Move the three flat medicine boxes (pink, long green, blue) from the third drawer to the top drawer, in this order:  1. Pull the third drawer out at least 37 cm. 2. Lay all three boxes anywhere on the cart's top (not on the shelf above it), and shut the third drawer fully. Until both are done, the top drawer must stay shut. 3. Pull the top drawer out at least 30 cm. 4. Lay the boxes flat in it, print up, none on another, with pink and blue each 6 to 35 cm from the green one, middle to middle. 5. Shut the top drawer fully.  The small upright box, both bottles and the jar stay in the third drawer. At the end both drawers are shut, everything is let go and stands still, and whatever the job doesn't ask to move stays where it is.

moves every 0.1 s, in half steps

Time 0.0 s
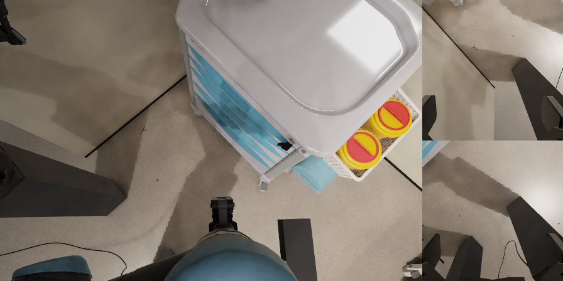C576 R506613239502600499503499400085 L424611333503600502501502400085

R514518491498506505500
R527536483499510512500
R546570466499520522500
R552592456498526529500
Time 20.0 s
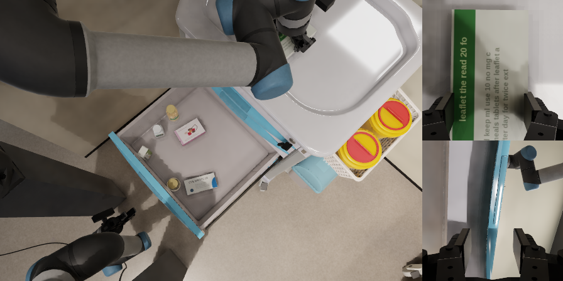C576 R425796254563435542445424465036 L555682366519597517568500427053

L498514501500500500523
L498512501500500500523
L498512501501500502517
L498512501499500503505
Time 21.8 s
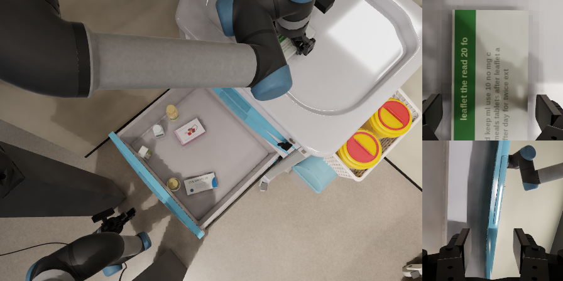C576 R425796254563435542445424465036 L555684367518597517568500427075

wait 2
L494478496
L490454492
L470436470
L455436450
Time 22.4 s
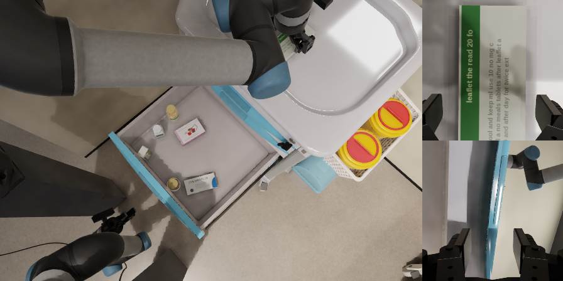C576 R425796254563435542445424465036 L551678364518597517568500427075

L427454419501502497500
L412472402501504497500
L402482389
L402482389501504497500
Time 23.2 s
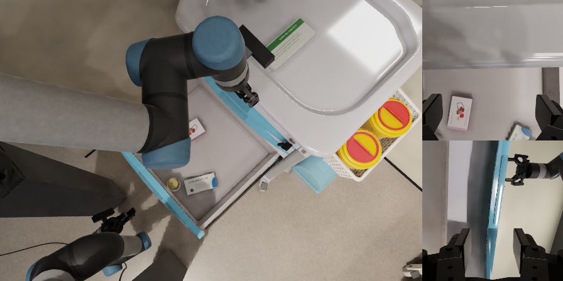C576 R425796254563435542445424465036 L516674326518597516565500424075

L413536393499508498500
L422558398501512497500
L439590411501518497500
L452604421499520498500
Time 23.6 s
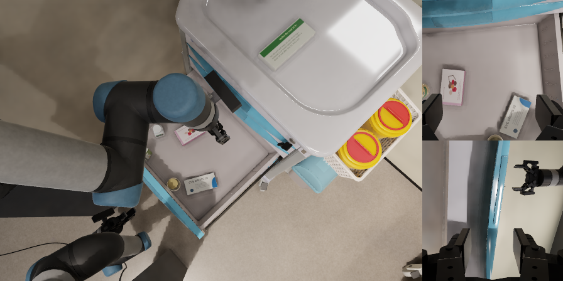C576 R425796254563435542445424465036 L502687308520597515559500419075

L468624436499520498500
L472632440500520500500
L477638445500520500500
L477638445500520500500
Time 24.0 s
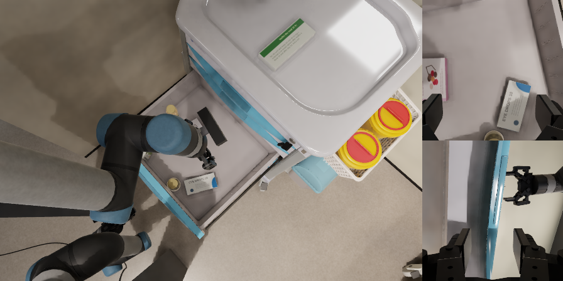C576 R425796254563435542445424465036 L497712298523597512548500412075

L477638447500520500500
L475638446500520500500
L475638446500520500500
L475638446500518500500
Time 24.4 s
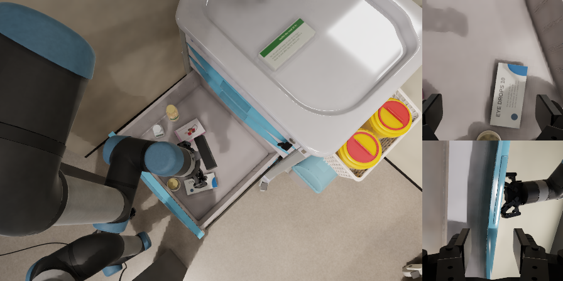C576 R425796254563435542445424465036 L493734289524597509538500407075

L478630448500518500500
L481624449500518500500
L487592462500514500500
L491568471500510500500
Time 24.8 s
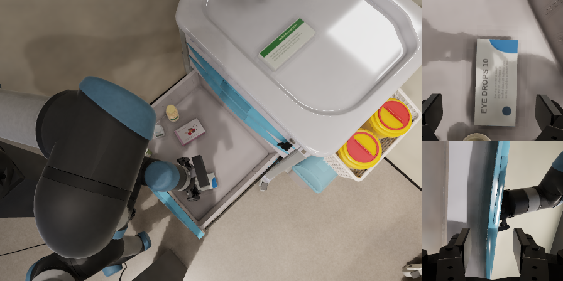C576 R425796254563435542445424465036 L489758280525597507527500404075

L498528486
L500512491
L503498497
L503498497
L503498497
L503498497
L503498497
L504498498
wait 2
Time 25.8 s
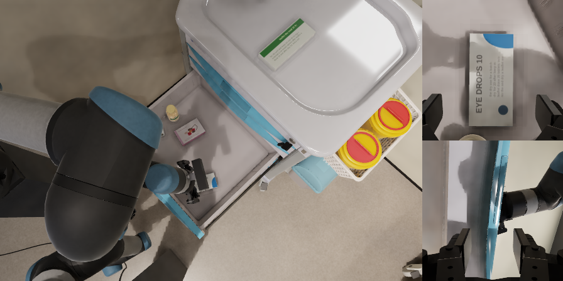C576 R425796254563435542445424465036 L488761279525597506526500403075

hold
L506522499
L511546499
L517574503
L520584506
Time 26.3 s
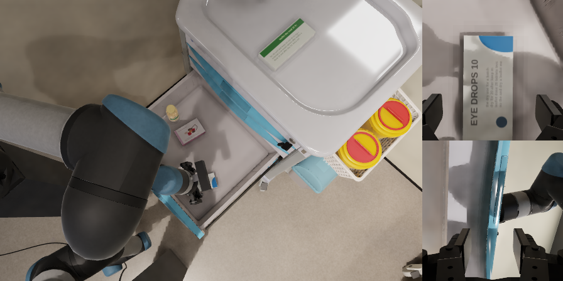C576 R425796254563435542445424465036 L491769279525597506526500403075

L517576508
L511560506
L503534505
L500522504
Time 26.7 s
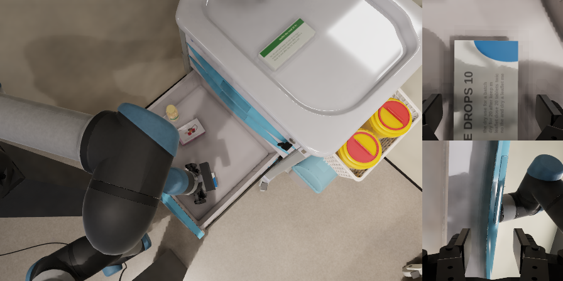C576 R425796254563435542445424465036 L494779279525597506526500403075

L497510503
L497508503
L495502503501500502460
L495500503501500502460
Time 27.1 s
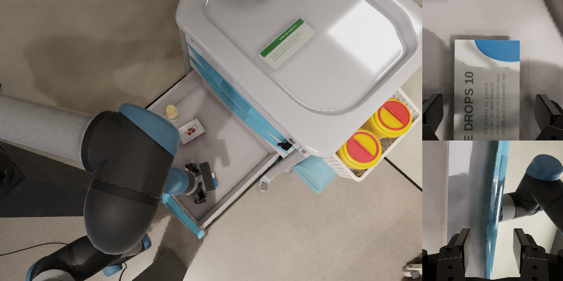C576 R425796254563435542445424465036 L494779279525597506526500403067

L496498502500500500460
L500498500500498500460
L500498500500498500460
L498500501500500500460
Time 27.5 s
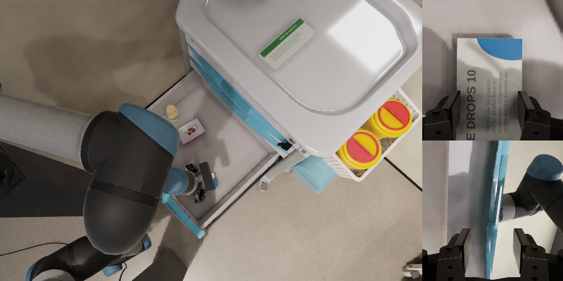C576 R425796254563435542445424465036 L493779279525597506526500404045

L501476502500500500460
L499452503
L499408503
L500382500
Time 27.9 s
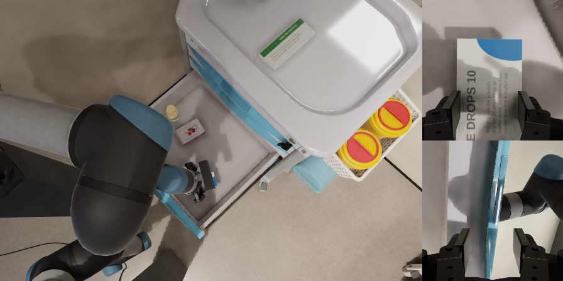C576 R425796254563435542445424465036 L493772280525597506526500403045

L503358505
L502354510
L504354527500494500490
L507358539500486500490
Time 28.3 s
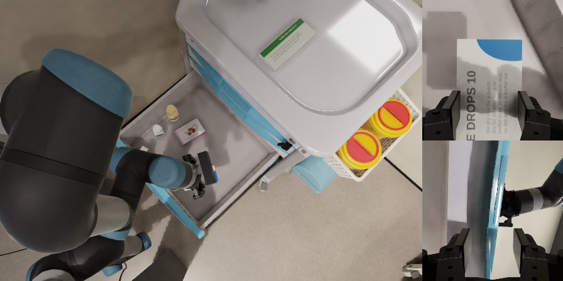C576 R425796254563435542445424465036 L494743282524597507528500404045

L508362556500480500490
L509364562499478498490
L508366569499478498490
L510366568500478500490
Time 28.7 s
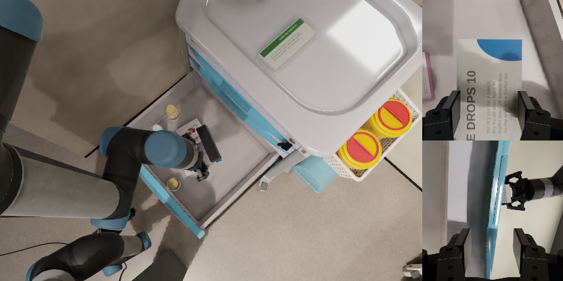C576 R425796254563435542445424465036 L495718294523597510541499409045

L508368569500478500490
L510368568502478499490
L513368571501478497490
L517366569502478499490
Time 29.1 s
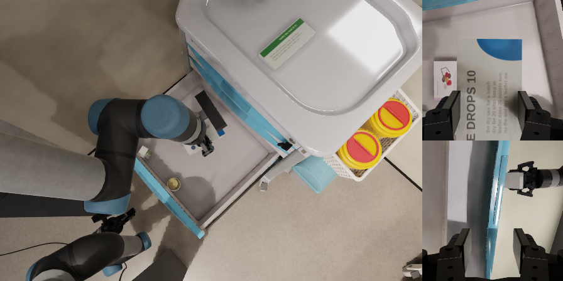C576 R425796254563435542445424465036 L497695306521597513553500415045

L535376574500476500490
L551384578500474500490
L584412580499482498490
L602432578499490498490
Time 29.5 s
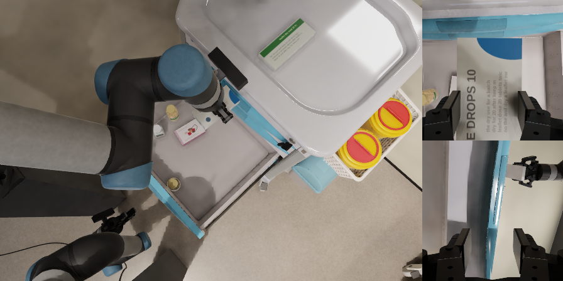C576 R425796254563435542445424465036 L505677318519597516564500423045

L621466571499496498490
L627484564500496500490
L632500560500496500490
L632504560501496502490
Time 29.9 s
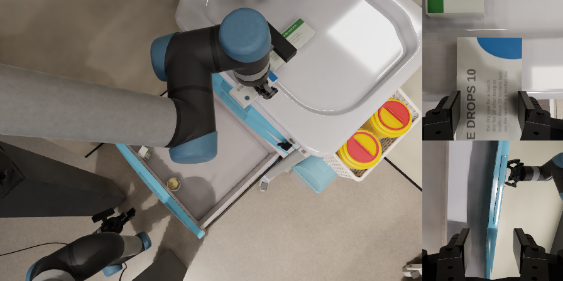C576 R425796254563435542445424465036 L532672332519597516566499424045

L632506560500496500490
L631508558
L619510553500496500490
L606514548
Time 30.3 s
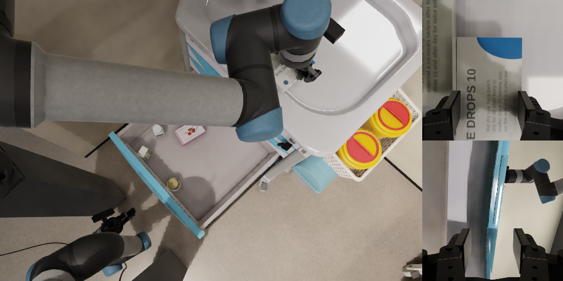C576 R425796254563435542445424465036 L553673341520597517567499426045

L575530538
L554544530
L527554520
L518554516
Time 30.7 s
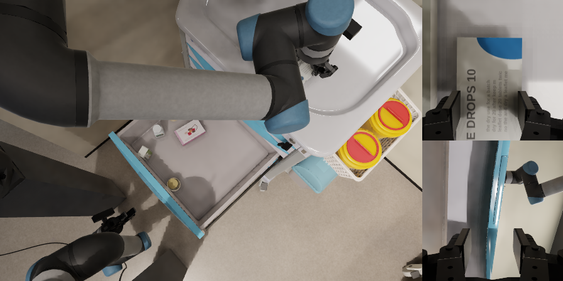C576 R425796254563435542445424465036 L565680347519597517567499426045

L506540508
L502524504
L499510503500498500523
L498510501500498500523
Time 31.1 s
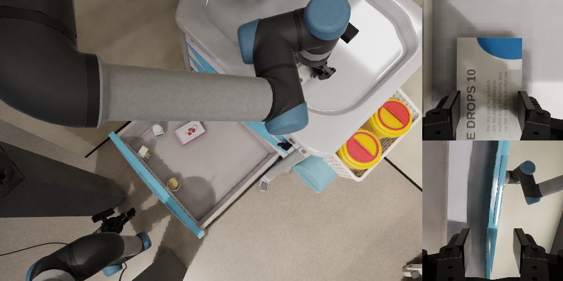C576 R425796254563435542445424465036 L566684348519597517568499427047

L498508501500498500523
L498506501501500502518
L498506501501500502505
L498506501
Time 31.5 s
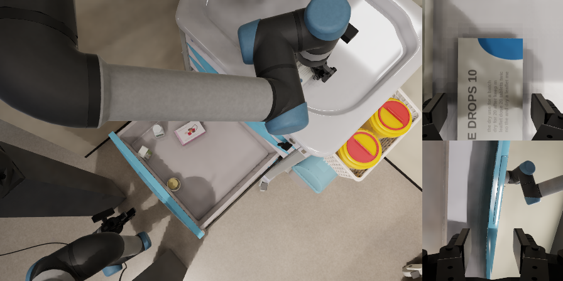C576 R425796254563435542445424465036 L566684348519597517568500427068

L500506500
L500506500
L500506500
L498504501
L498504501
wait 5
L493478494
L489454490
L463438477
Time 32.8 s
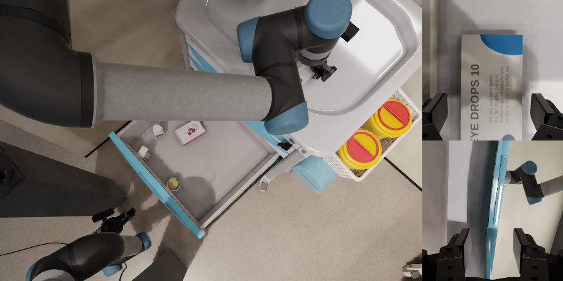C576 R425796254563435542445424465036 L564680347518597517568500427068

L440436471
L401454458
L381470452501502497500
L365484446
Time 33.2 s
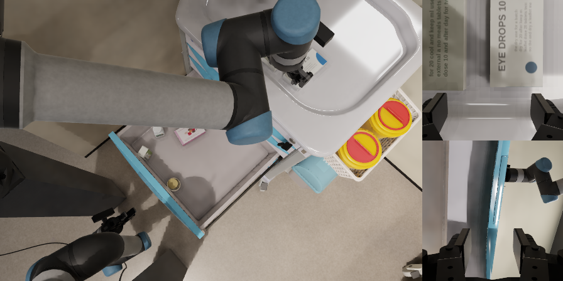C576 R425796254563435542445424465036 L545675339518597517568501426068

L365482446
L362482445
L362482445499502498500
L364496449
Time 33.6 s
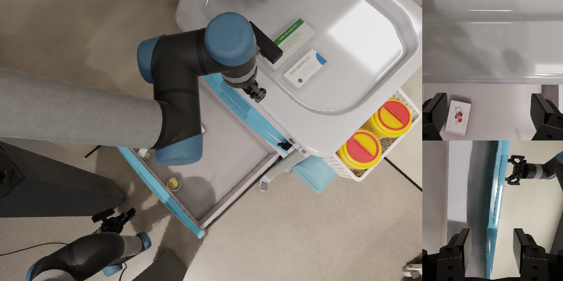C576 R425796254563435542445424465036 L519674330518597517567501426068

L365510450
L379548462501504497500
L392576471501508497500
L425612491499510498500
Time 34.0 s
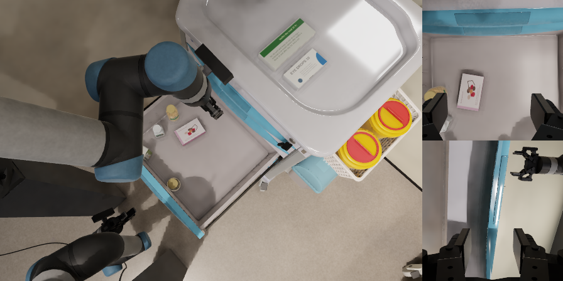C576 R425796254563435542445424465036 L497685323519597517565500424068

L445628501499510498500
L467642511499510498500
L473644513500508500500
L476646515500508500500
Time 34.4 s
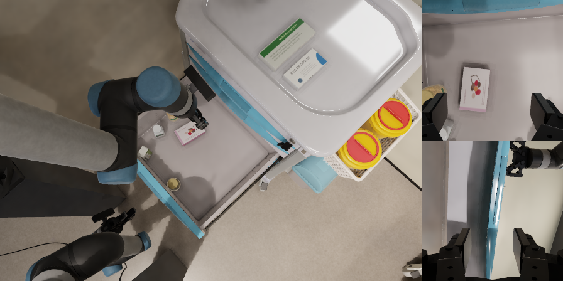C576 R425796254563435542445424465036 L490711325520597515560500420068

L477648517500508500500
L477648517500510500500
L477648517500508500500
L479640516500508500500
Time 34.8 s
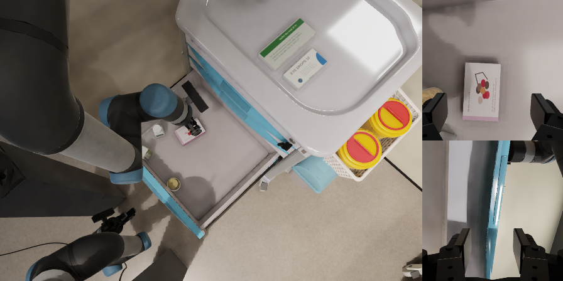C576 R425796254563435542445424465036 L486738328521597514556500417068

L481632516499508498500
L485600511499506498500
L491572509500504500500
L498532505
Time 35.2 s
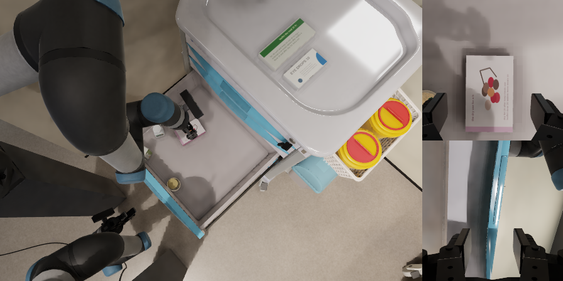C576 R425796254563435542445424465036 L483756330521597513553500415068

L502512504
hold
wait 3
L489518490
L474536481
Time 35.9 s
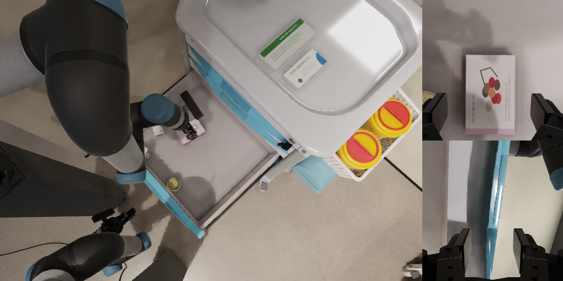C576 R425796254563435542445424465036 L482758329522597513553500415068

L461562472
L456572472
L472574482
L491566495
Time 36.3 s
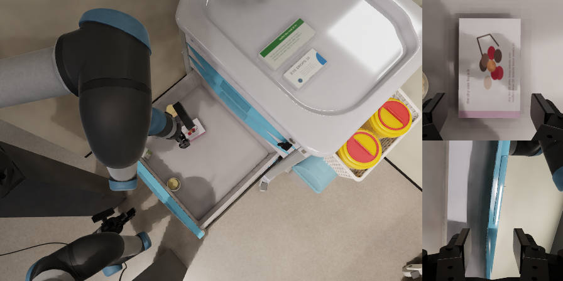C576 R425796254563435542445424465036 L476769326522597513553500415068

L506548504
L505536502
L505526502
L503528503
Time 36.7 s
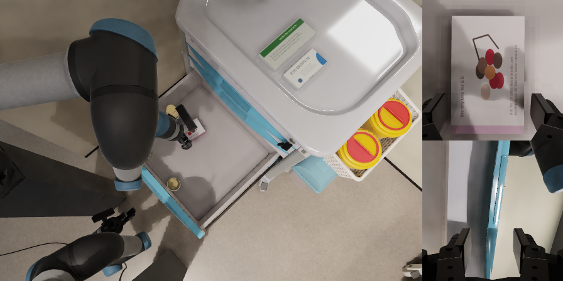C576 R425796254563435542445424465036 L477777326522597514553500415068

L501520502
L500514500
L500506500
L498506501
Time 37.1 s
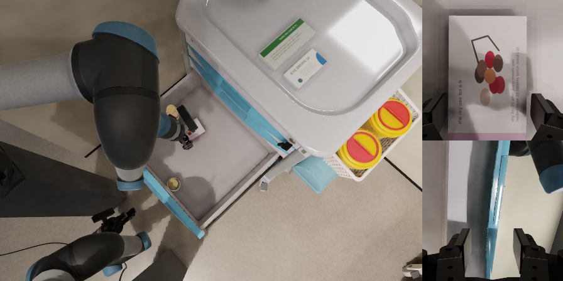C576 R425796254563435542445424465036 L478779327522597514553500415068

L497502499500498500460
L497498499500498500460
L497498499498500501460
L497500499498500501460
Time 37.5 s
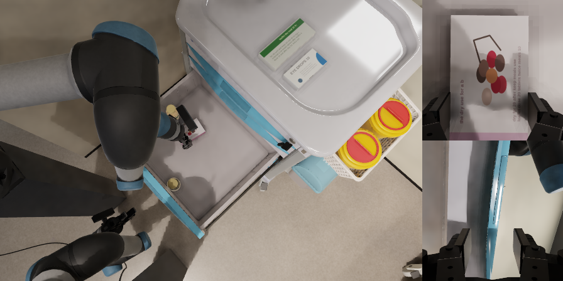C576 R425796254563435542445424465036 L477779327522597513553500415059

L500500500500500500460
L500498500500500500460
hold
L499474498
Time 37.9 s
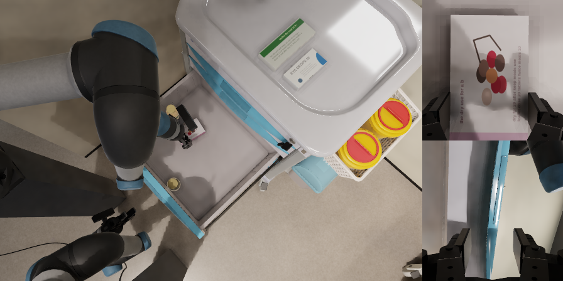C576 R425796254563435542445424465036 L477778327522597513553499415059

L501448497
L502402499
L502374499
L504350500
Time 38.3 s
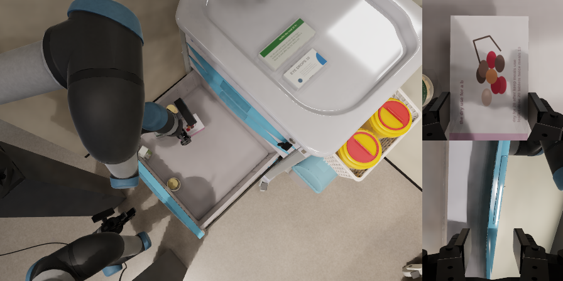C576 R425796254563435542445424465036 L477761327522597513553499415059

L507346501
L512344501500496500490
L516344501500492500490
R518494516502498499500 L520344504502490499490
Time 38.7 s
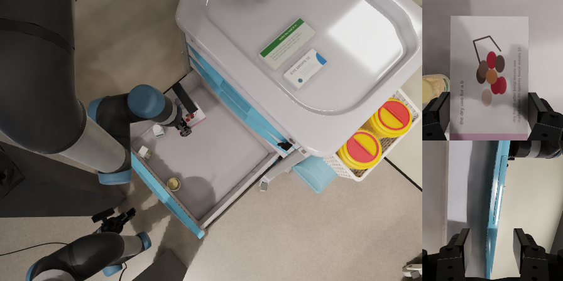C576 R425796254563435542445424465036 L479737327521597513555500416059

R537486531503496497500 L521344503502490499490
R565460558506494493500 L523344502500490500490
R579440571507492492500 L523344502500490500490
R577408570507492492500 L526346503500490500490
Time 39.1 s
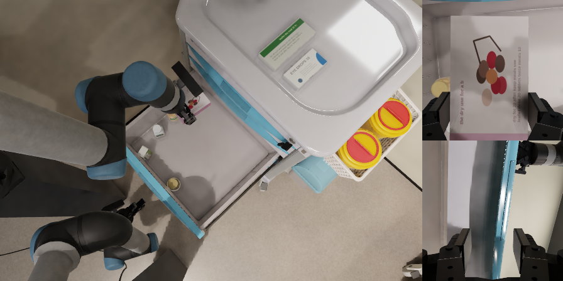C576 R436788264559431542443428460036 L483705328520597515561500421060

R565390558506494495500 L529346504501490497490
R544398542505496496500 L552354502499490498490
R535420532 L572364502499490498490
R529458529 L609396502500492500490
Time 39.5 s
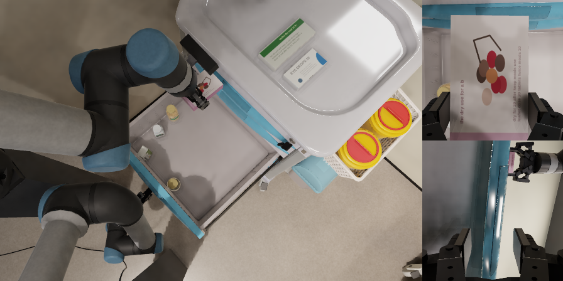C576 R445771272556428542442430458036 L493680329519597516566500425060

R531480530 L629422502
R529496529 L648460500
R527498525 L649482499
R536498534 L651500498
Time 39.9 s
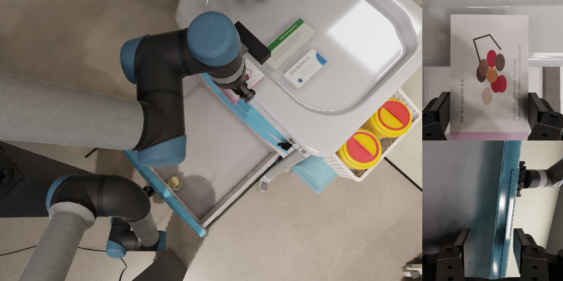C576 R450770277556428542442430458036 L520672329519597517567500425060

R546498542500498500500 L652502500
R556498553499496503500 L651504498500498500490
R559498556497496503500 L652506500
R570498565496496506500 L651506498
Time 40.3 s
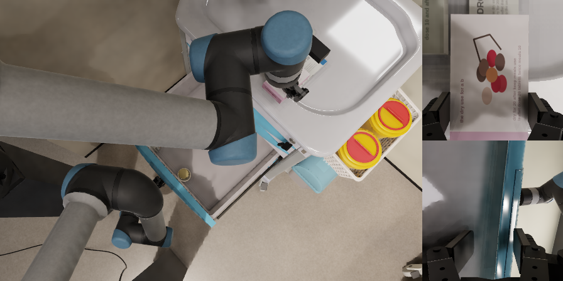C576 R460770286556430544444429458036 L548672330519597517567499426060

R578498572496494506500 L651506498
R591496586495494509500 L638510498
R598496591495494509500 L623512498501498502490
R604496595493494510500 L587528502
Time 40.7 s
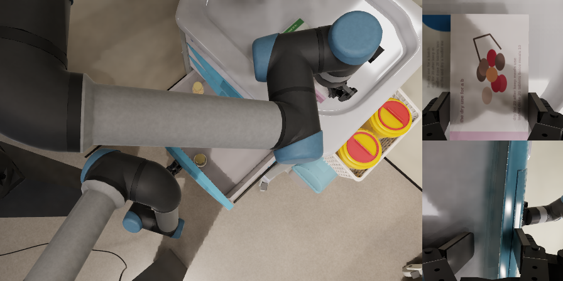C576 R477770301558434548449425459036 L573673330519597517568500427059

R604496595495492509500 L561540503
R603496593494492507500 L531554505
R599496589494494507500 L521554508
R585496578494494507500 L507542506
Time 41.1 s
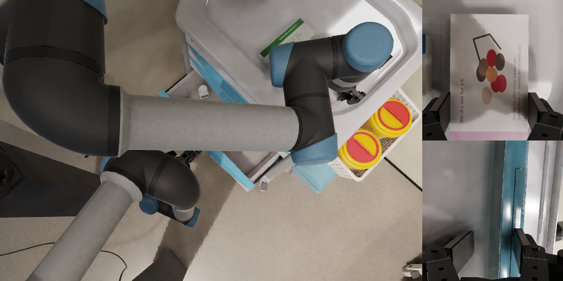C576 R494770317559439553454420460036 L579682331519597517568500427059

R573494567496496506500 L503524503
R563494559 L500510500500500500517
R562496557 L500510500500500500517
R566496562 L499508498500500500517
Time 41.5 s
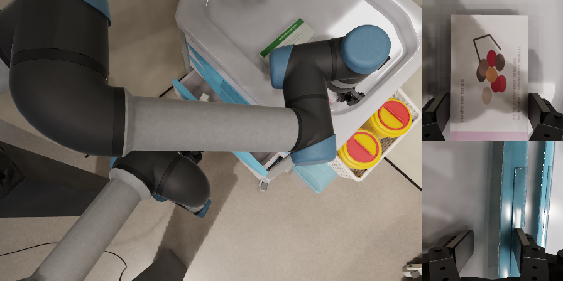C576 R506770328560442555456419461036 L580683332519597517568500427069

R571496568 L497508499500500500513
R566494562 L497506499
R558494554 L497504499
R540496539
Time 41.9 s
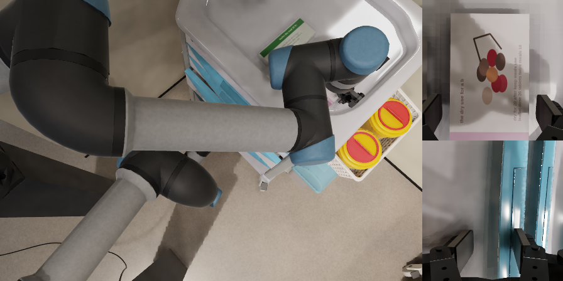C576 R517769338560441555456419461036 L580684332519597517568500427076

R529496529
R516498515
R511500510
R508500507
